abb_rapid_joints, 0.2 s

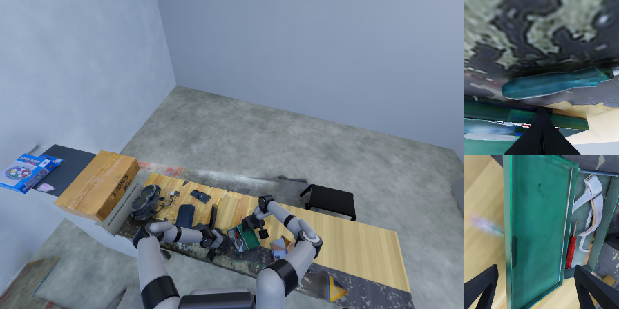R joints -53 41 -60 -83 -92 -71 -2, 399 -144 60, -15 30 -94, -38 86 34, 70. L joints -78 22 -113 -97 -85 -9 -20, 351 -23 22, 32 -36 -88, 74 67 0, 0. Camera -70 -44 1184, 68 -2 -73, -4 -100 -2
T_ROB_R: MoveAbsJ [-52.7,41.1,-60.2,-83.0,-91.7,-71.1,-1.7], vmax, fine, tool0;
T_ROB_R: g_MoveTo 69.8;
T_ROB_L: MoveAbsJ [-78.0,22.1,-112.7,-97.1,-85.3,-9.5,-20.3], vmax, fine, tool0;
T_ROB_L: g_MoveTo 0.0;

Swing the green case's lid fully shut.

T_ROB_R: MoveAbsJ [-53.0,41.2,-61.8,-84.9,-87.1,-69.4,-6.3], vmax, fine, tool0;
T_ROB_R: g_MoveTo 70.8;
T_ROB_L: MoveAbsJ [-78.0,22.1,-112.7,-97.1,-85.4,-9.5,-20.3], vmax, fine, tool0;
